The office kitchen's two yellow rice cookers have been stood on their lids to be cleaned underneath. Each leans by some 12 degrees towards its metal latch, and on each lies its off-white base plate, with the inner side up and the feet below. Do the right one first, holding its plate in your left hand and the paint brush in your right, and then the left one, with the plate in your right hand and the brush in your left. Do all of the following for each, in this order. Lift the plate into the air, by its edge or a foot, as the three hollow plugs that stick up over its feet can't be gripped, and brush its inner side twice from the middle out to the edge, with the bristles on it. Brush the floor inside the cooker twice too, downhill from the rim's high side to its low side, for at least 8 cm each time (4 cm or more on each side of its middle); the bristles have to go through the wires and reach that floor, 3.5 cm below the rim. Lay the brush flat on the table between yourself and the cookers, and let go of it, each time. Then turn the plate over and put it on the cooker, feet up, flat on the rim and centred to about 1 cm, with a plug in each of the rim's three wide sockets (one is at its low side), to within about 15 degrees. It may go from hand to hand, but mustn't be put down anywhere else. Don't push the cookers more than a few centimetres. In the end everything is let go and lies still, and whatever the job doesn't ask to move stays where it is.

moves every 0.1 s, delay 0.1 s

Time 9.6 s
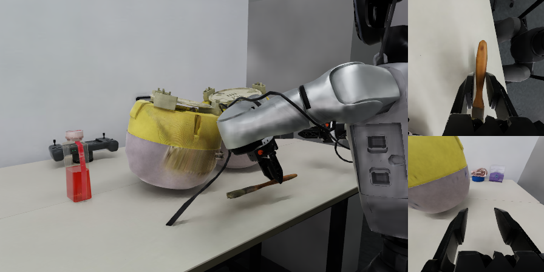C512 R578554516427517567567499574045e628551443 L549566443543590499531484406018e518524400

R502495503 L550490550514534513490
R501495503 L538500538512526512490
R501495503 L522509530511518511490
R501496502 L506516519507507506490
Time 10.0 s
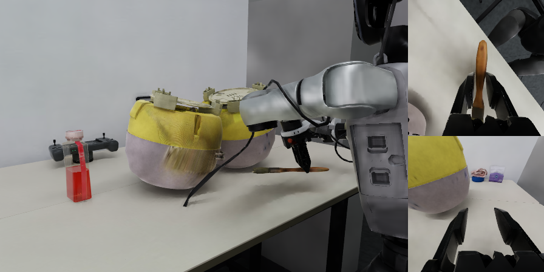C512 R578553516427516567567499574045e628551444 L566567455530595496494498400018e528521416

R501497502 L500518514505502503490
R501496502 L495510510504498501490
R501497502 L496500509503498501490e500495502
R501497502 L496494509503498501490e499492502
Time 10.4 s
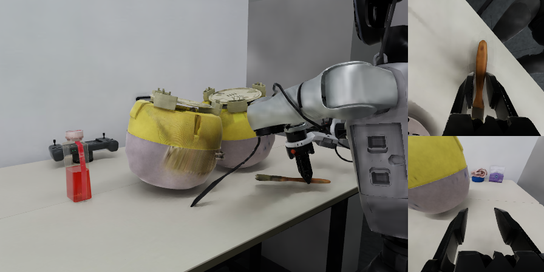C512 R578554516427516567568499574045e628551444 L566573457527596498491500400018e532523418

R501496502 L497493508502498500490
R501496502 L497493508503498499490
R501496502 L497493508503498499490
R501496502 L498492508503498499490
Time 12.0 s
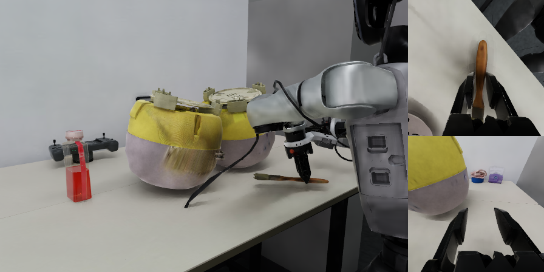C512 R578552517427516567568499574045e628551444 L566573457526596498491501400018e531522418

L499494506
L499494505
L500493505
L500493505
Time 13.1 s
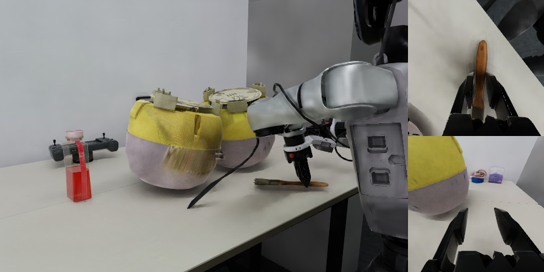C512 R578553517427516567568499574045e628551444 L566577457529596499495500400018e532524418

L497501505502497500525
L497497505502498500519
L498497505
L498496505
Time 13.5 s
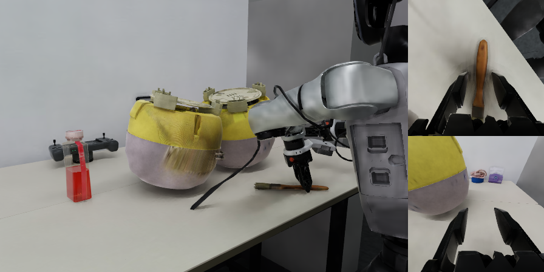C512 R578553517427516567568499574045e628551444 L566578457529596499497500400041e532525418

L498496505
L498497505
R496502496504494494500 L498497505
R492503492507489488500 L498496505
R487506485513481478500 L498480505
R484512479516475471500 L498464505
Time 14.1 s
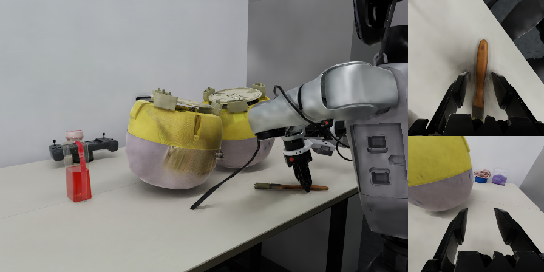C512 R575552514422520559557485581045e630548447 L566577458528596500497501400041e531523417

R483514475520469466500 L492446513508494499500
R482515473521467465500 L486439520514489499500
R484515471522465465500 L475435532526482501494
R486513470523464467500 L470432541535479504494
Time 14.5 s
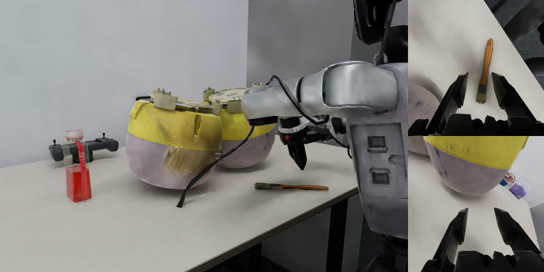C512 R569556505416543533508448585045e635541453 L560559463526595516507514401039e527516416

R489512470524463468500 L464429544543478508491
R491512470524463469500 L460426545547477512493
R494511469524462470500 L459424538550477514490
R497511468524461471500 L458421533551477514493
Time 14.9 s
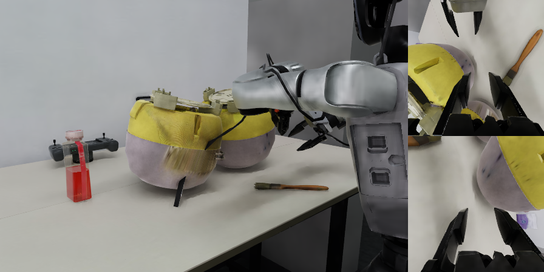C512 R565559495427567512450435557045e635533460 L548538476504577564525562425027e523511413

R499510467524459474500 L462426523546480513500
R501509468524458475500 L466433516541482512500
R503509467524456476500 L473448508532486509500
R505508468523455477500 L479459503525489507500
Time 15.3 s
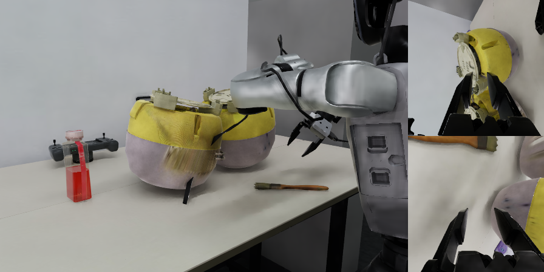C512 R564561483447585501415447502045e631527465 L537518483479538590525591467024e522511412

R508508467522454479500 L488473501515494504500
R509506467521453481500 L492482501509496502500
R510505467519451483500 L495488501505498501500
R510504467517450485500 L496490501504498500500
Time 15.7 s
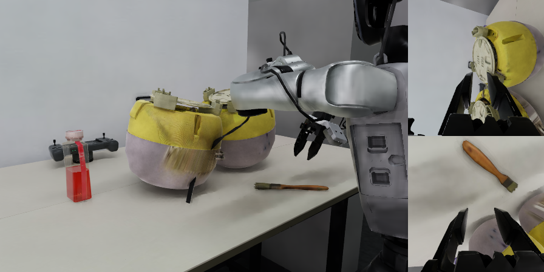C512 R567562471468595501423475441045e625523468 L535514483475528592523595477024e522512412

R511503468515451487500 L496490501504498500500
R512502469513452488500e481486508 L495490501504498500500
R510501474509460491500e484485507 L495490500504498501500
R510503478505467492500 L495490500504498501500
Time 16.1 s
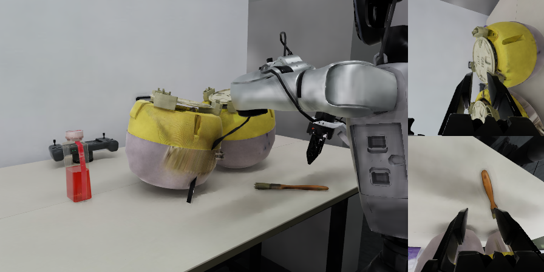C512 R570562461481598504467497406045e619520471 L535514483475528593523595477024e522512412

R507504484502477494500 L495490500504498501500
R504501489502483497500 L495489501504498500500
R502500494501491499500 L495489501504498500500
R500499496500496500500e498494501 L495490501503498500500
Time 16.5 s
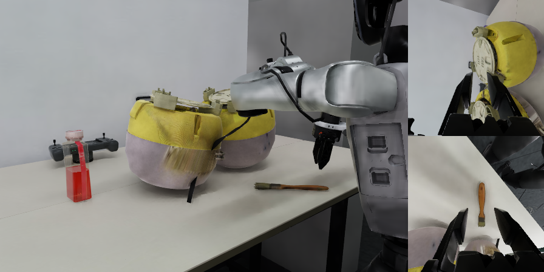C512 R572563457486599503490501401045e616518472 L535514483474528593522595478024e522512412

R498499498e498494501 L495490501503498500500
R497499500 L495490501503498500500
R498500500 L496489500504499500500
R497499501 L496489500504499500500
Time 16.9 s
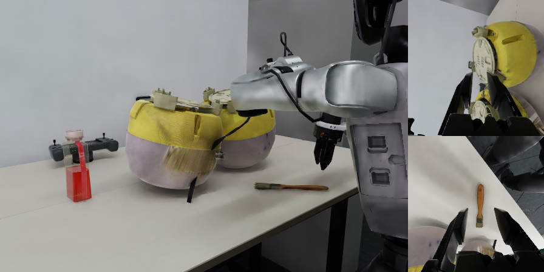C512 R572563456486599502491501400045e616517472 L535514483474528593522595478024e522512412

R497499501 L497491500503499500500
R497499501 L496492501503499500500
R497499500 L496493501503499500500
R497499500 L496493500503498500500
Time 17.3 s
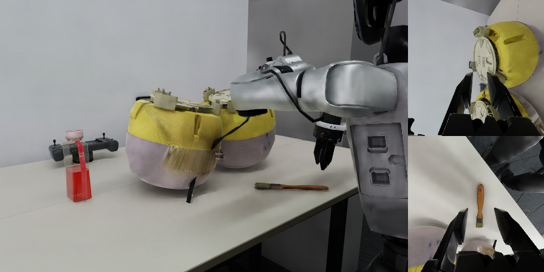C512 R572563456486599502491501400045e616517472 L535513483475527593522595478024e522512412

R498499501 L496493500503498500500
R498499501 L496493500502498500500
R498499501 L497493501
R498499501 L497493501
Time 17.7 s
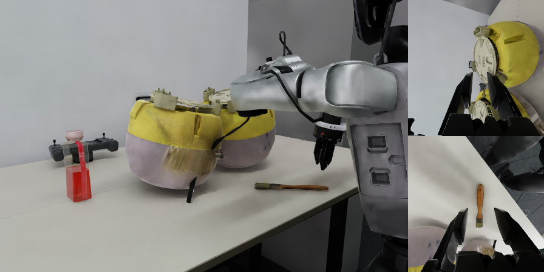C512 R572563456486599502491501400045e616518472 L535513483474527593523595478024e522513412

R498499501 L497493500
R498499500 L498493500
R498499500 L498493500
R498499500 L497493500
R496512501499500500500 L499502503507499502500
R493525500 L501512505512499504500
R493531502499499500500 L503517506515500505500
R493528504 L503515507516500506500
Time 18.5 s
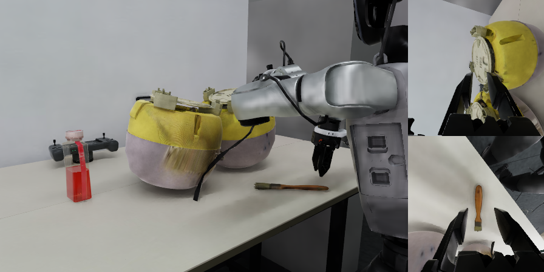C512 R571570455486599500492499400045e615522471 L535519484474520594521597486024e523520412

R494522505 L502510506515500506500
R495518504 L502507505513500505500
R499514503501501501487e501504498 L499499508509499504500
R502512501501501500487e503501499 L497494512505499503500
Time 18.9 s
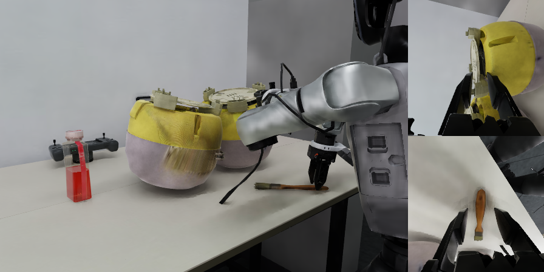C512 R570578456486599499492498400040e614528469 L537525486474507596517599498024e526528410

R502508500501500500461 L494491514503499502500
R499504497499499500467 L493490514
R502504497499499499481 L494492514
R502504497499500499483 L495492513
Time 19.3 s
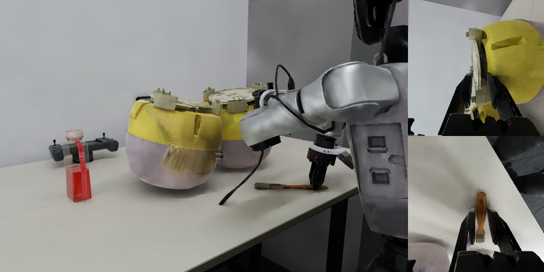C512 R570578457485599501492500400018e614528469 L535524491473505596515599499024e527528412

R502504497499500499483 L496493508502500500486
R502504497499500499483e500497501 L497493503502500500486
R502504497e500497501 L498493501502500500492
R502504497 L498494500
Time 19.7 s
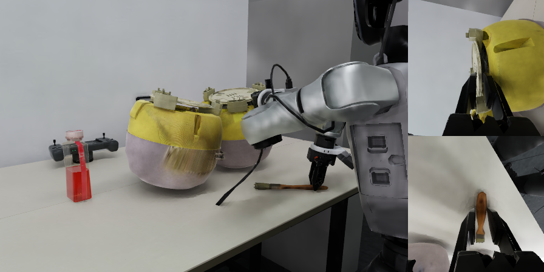C512 R570578457485599501492500400018e614527470 L535524493474505596515599499009e528528413

R502504497 L498493500
R502504497 L498493500
R502504497 L498493500
R502504497 L498493500
R501496497 L498492500506499501500
R501488498 L499491499509498502500
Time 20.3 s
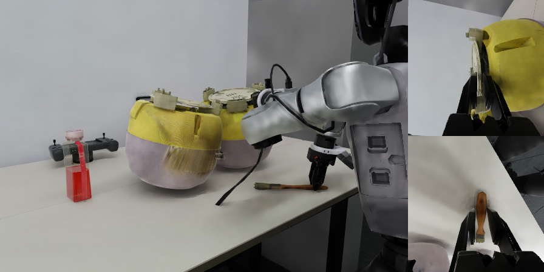C512 R570578457485599501492500400018e614525470 L535523493474504596515599500008e528529412

R500478498 L499491498511498503492
R498472497 L499492497511498504492
R498475495 L500495498508499503500
R500480495 L500495499505499502500
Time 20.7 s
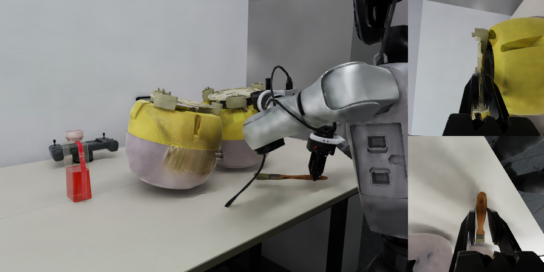C512 R569570458485599502492501400018e613520472 L534522492471493595513599511004e528530412

R500489495 L500481498505500502500
R500495497 L498469495506499502497
R500499498 L488464484509502505497
R499499498 L479468474510505507497
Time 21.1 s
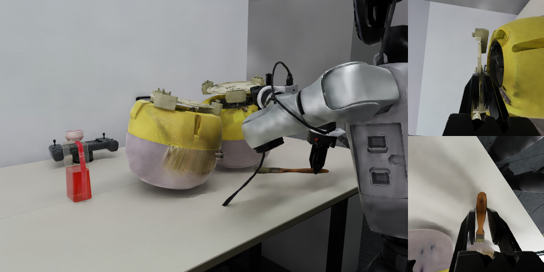C512 R569567457486599501492500400018e613518473 L533515490472487595510598516004e525529408

R499499499 L470477458508507509497
L471481449507510509497
R494486495495508504490 L473490441503510509497
R489474491491515507490 L480497440499510508497
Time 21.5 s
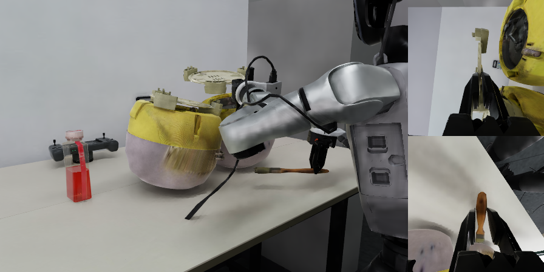C512 R569567457486599501491499400018e613517473 L518512475476481595500598519004e516526392

R481452485483527511490 L484500444494508514497
R476439480477534513490 L486501449491506520497
R474428480471540513490 L494499459491508518497
R475424480468541512490 L501498467492510513497
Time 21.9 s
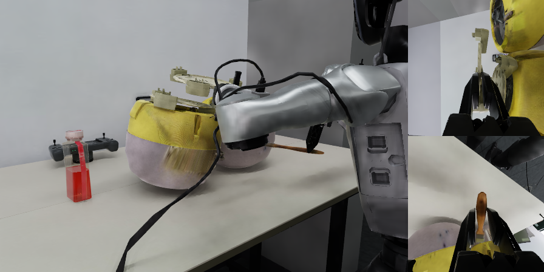C512 R562547453469594488456475414018e618508472 L509515452486490599478597506004e515514365

R475424489467542513490 L507495477496511505497
R475426496467543513490 L505496482498508500497
R471426504468541516490 L502497490500504498497
R468425509468539520490 L499498496
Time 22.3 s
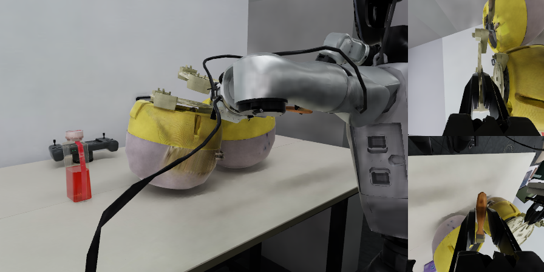C512 R553521451445581478430442459018e621500471 L512513446498495600474596505004e518504357

R464424511466534524490 L497498499
R462424511464530527490 L495499499
R460427506459524526490 L495499499
R460431503455519525490 L495499499
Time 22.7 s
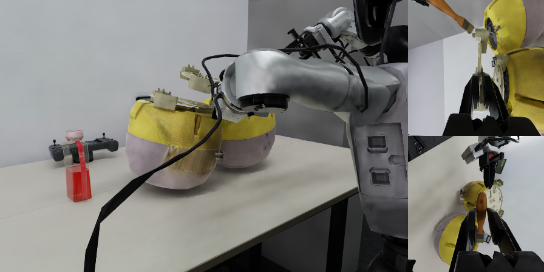C512 R539496453417550476446417514018e616496471 L513513446499494600475597505004e519503357

R459437501452516522490 L495499499
R460439501451514520490 L495499499
R463448501451513515490 L495499499
R466455502451512511490 L495499499
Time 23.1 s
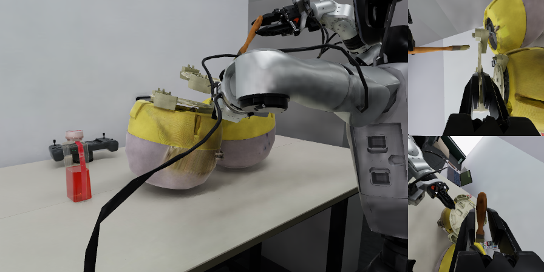C512 R524476451405513472471431566018e603496471 L512513446499494600475597505004e519503357

R473468502459510506490 L496500499
R479477502466508502490e466501489 L497500499
R486485503477506500490e476501491
R490490502483504500490
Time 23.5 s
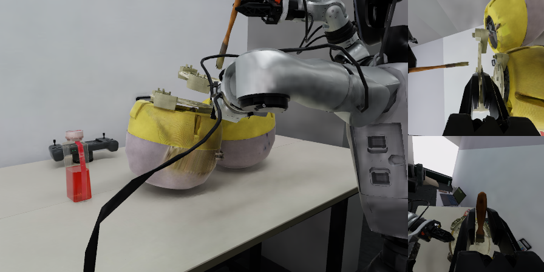C512 R515469449402500478480465592018e592496468 L512513445498494600475597505004e519503357

R497492504491504501490
R499495500496501501490
R501496500
R500496499
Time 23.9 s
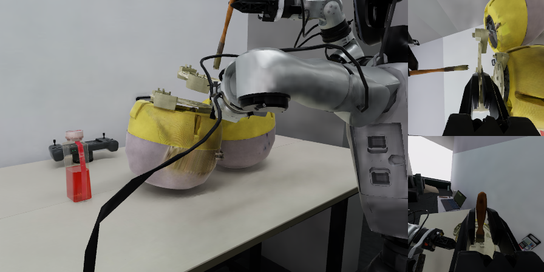C512 R514468451402498482483472594018e588497467 L511513445498494600475597505004e519503357

R500496499
R500496499
R501496498
R501496498
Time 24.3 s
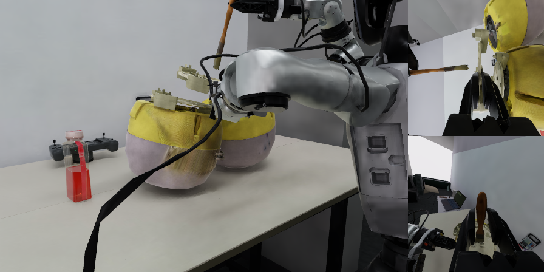C512 R514468451402498482483472595018e588497467 L511513445498494600475597505004e519503357

R501497499
R501497499
R500497499
R500497499
R501497499
R498505495500498500490
R496513492
R494519494
R494519497
R495516498
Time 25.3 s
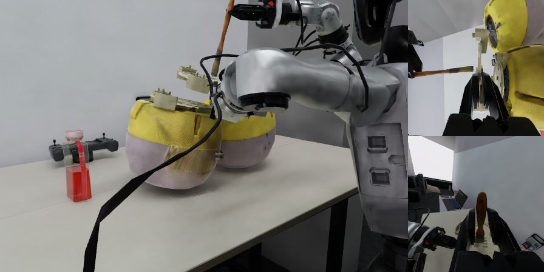C512 R512474449402499480481473594018e588501467 L511513445498494600475597505004e519503357

R495514500
R498508511
R500505523 L502498500
R501503533 L502497500
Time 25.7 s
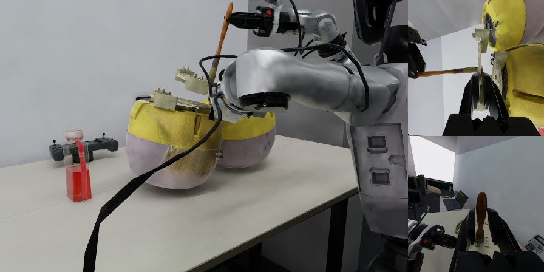C512 R512476451402497478480472594018e589503468 L511514445497495600475597504004e519503357

R500502538500501499490 L502498501
R500502537 L501498501
R501502538 L501498501
R503495533 L501498500
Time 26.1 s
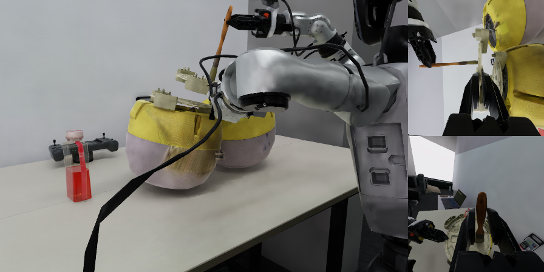C512 R512476463402497478480472594018e592502470 L511514445497495600475597504004e519503357

R505488529 L501498500
R505483507
R504481487
R501489460
